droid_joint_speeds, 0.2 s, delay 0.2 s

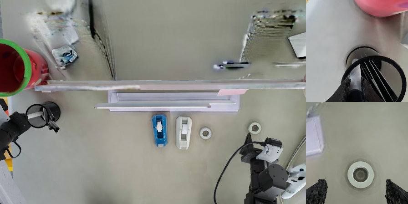R joints -15 78 32 2 -1 -1, 337 -324 81, 68 -19 -71, -26 -97 0, 64. L joints 33 129 123 -69 4 -1, 424 498 134, 25 9 -96, 54 -84 6, 14. Camera 563 6 946, -11 5 -99, -1 -100 -5

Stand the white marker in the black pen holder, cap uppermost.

[0.00, 0.00, 0.00, 0.00, 0.00, 0.00, 0.31, -0.01, 0.00, 0.01, 0.00, 0.00, -0.01, 1.00]
